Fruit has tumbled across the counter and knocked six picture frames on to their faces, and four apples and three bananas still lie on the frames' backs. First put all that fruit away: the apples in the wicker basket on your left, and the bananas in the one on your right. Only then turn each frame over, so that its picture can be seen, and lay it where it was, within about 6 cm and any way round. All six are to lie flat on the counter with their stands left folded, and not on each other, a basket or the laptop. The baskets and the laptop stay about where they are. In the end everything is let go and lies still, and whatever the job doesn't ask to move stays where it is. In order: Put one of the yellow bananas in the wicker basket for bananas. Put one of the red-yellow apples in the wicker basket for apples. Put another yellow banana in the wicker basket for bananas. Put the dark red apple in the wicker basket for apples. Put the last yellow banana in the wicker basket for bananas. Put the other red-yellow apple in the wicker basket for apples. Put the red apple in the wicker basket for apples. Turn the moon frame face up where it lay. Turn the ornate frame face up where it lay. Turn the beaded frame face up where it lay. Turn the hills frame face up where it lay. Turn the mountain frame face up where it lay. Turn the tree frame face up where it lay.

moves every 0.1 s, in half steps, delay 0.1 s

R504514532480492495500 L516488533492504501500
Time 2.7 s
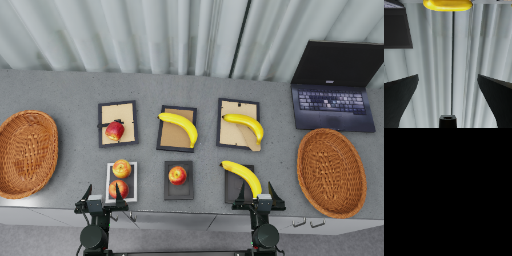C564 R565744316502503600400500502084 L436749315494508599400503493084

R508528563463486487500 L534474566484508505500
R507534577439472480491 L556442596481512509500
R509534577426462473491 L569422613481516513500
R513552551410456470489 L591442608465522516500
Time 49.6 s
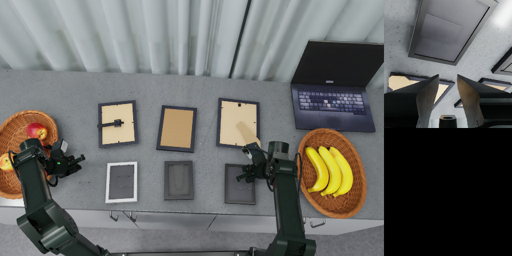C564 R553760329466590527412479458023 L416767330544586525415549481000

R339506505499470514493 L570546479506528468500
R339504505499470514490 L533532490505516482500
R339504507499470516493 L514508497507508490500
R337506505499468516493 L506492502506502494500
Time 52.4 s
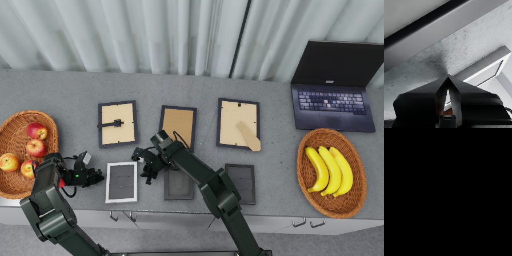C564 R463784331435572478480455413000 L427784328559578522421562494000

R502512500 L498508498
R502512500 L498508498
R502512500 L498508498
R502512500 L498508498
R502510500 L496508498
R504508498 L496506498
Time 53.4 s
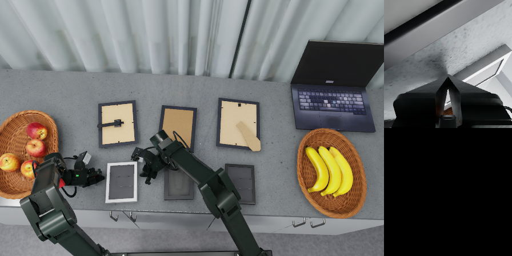C564 R462784331434572478480455413000 L428784329560576523423563493000

R463498489501494510500 L549492493495500484500
R461488487501492514500 L549484491496500478500
R453478485503490520500 L557474492496502472500
R455478485505490520500 L557458494498502470500
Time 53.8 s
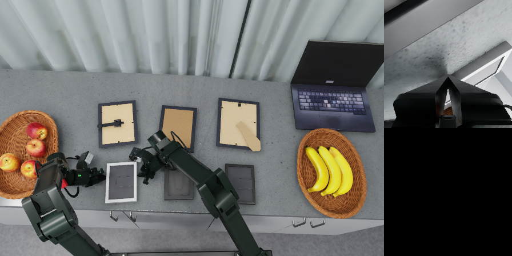C564 R460783331433571477480454414000 L429784329561576523423564492000

R457478487505490520500 L555440494498502468500
R457478485505490518500 L549430493499502460514
R459480485505490516500 L540422497501502454509
R463480483505490514500 L538430501503500452517
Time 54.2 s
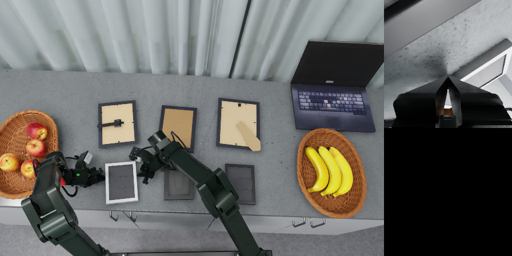C564 R458783331432569478482455413000 L432778327568571520429570490009

R475482484501492510500 L520452499502502466510
R498488500498498504500 L504472498503504480517
R508492507498502500500 L506476498503504480511
R511488509 L518470503506502476513
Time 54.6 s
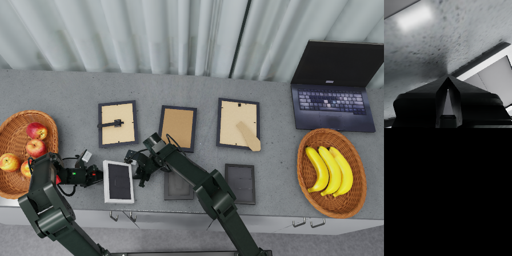C564 R455783328431569476485454412000 L434773327578560518440580492027

R515486509498504498500 L526464506508500470508
R525492510498504494500 L535450510510496477510
R533500512501506490500 L539440515509494485506
R529500510501504492500 L545438517507494488507
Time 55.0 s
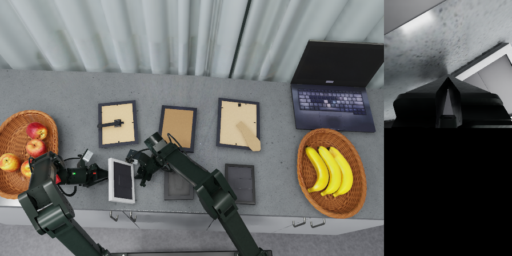C564 R458783329433570476483454413000 L439767328584551520449586494040

R524500508501504492500 L545448515505494488500
R516500507500502494500 L527454510503494490500
R514500507 L506452506502494494500
R512498507 L510458505502496494500
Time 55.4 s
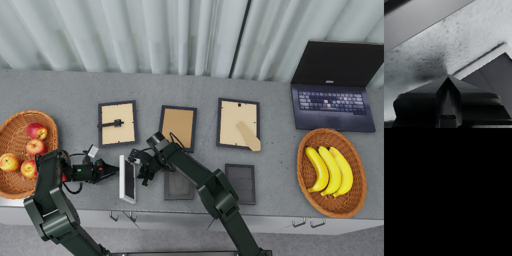C564 R460783329434572477481454413000 L444761329585548523452588495043

R510498507 L526462504
R510496507 L542480507498498532500
R510496507 L548494507495498568500
R510492505 L535516510496496592488
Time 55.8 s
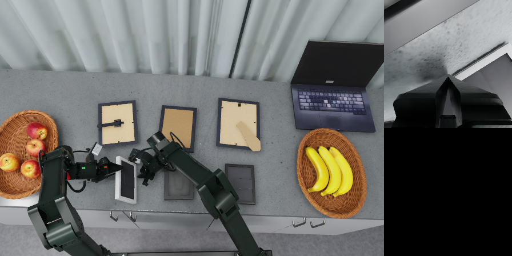C564 R460784329435572477480454413000 L451758329574564521436576496043

R508490505 L519538509491492598488
R514470505 L498532506493492576478
R518450505 L482516505497492550485
R549418513 L480500503500492524481
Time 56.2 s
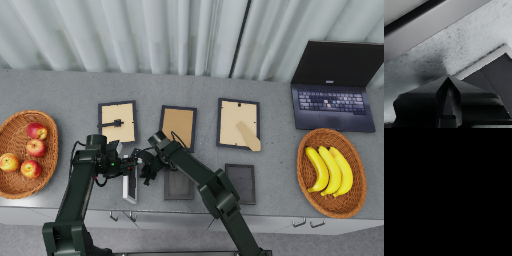C564 R464782330438575477477455414000 L452765330535592517407536492019

R575394517502498506500 L492492503503496510488
R615406524501498508500 L502484504504500500492
R637430521499498508500 L502482504504500498492
R590462510499496508500 L502482504504500498492
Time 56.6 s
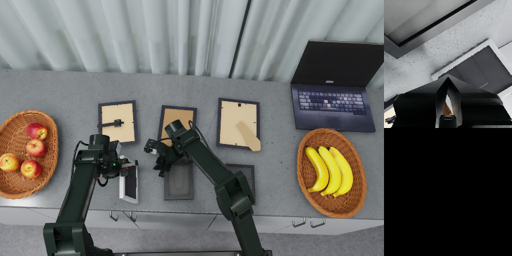C564 R484768335437575479476456414000 L451765329530594517406532491016

R530476498499496508500 L502484506
R487480489501494510500 L502484506
R487478491499496510500 L502484506
R492478499501498508500 L502486506
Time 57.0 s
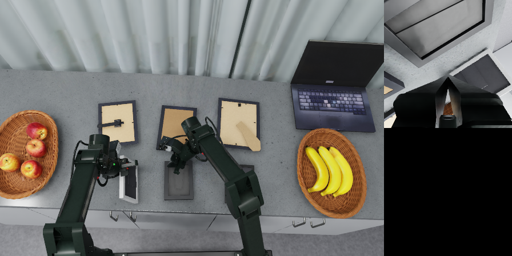C564 R489768335438575478476455414000 L451764330530594517406532491016

R492478499501498508500 L502490504
R494482500502498506500 L502494502
R496490500 L502496502
R498496500
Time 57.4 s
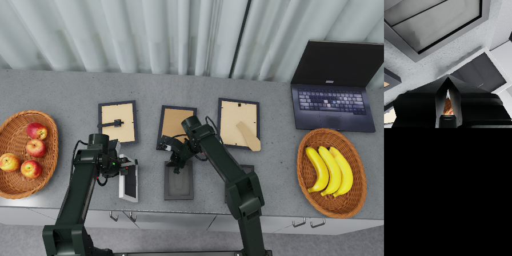C564 R488765335436573478479455413000 L451763330530594519406532491016

hold
hold
R538476503 L496490500499500518484
R576452505 L490480497495500538490
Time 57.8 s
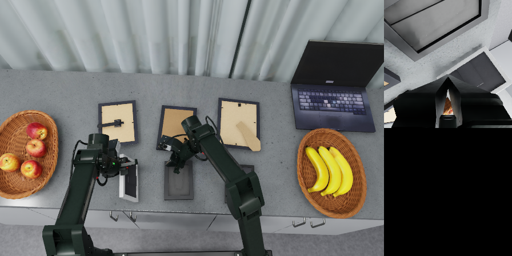C564 R489764335436573478480456413000 L451762330528594518405530492016

R594444506 L480486495494500564490
R592454506 L470498492493498580490
R552478496 L464510492492496590490
R519494491 L460512493492494592490
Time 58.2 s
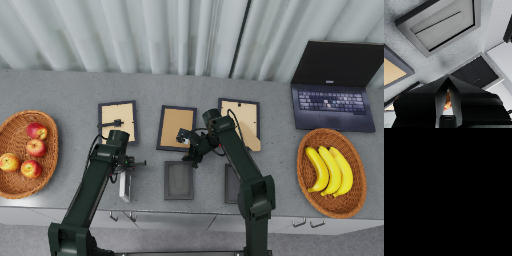C564 R506755338435573480478456413000 L450761330488598515401488495016

R498500494 L460516493494494592490
R498502496 L458520493496496594490
L462522495498498586490
L464518498499498580490
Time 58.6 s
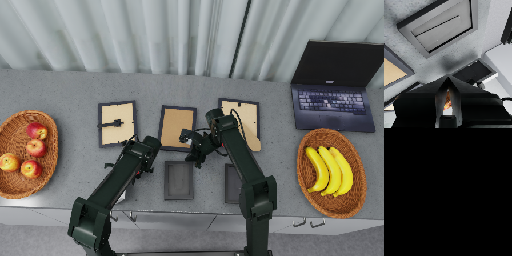C564 R506755337435573479479456413000 L445766328440580510420440497016

L472510500500498552490
L480504501502500528490
L488504503505502510518
L492512501504504504518
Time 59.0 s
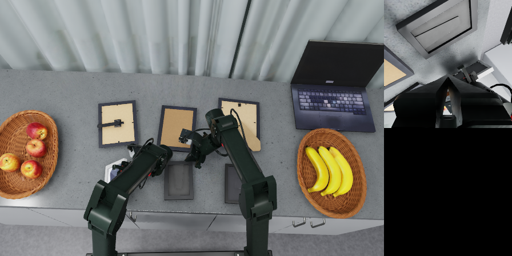C564 R506755337435573479479456413000 L443770328427568509431427496017

L498516500502504500534
L504516500500502494520
L508520501501502492525
L508524499500502494515
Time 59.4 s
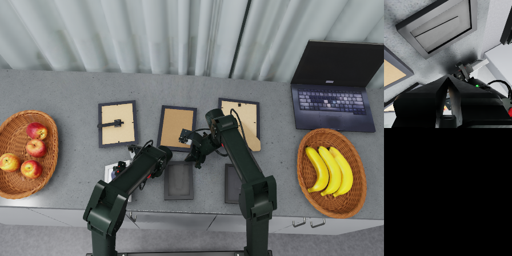C564 R506755337435573479479456413000 L445773329432572511427432495056

L512524499500502498513
L514522499500500500505
L522512499
L526500500
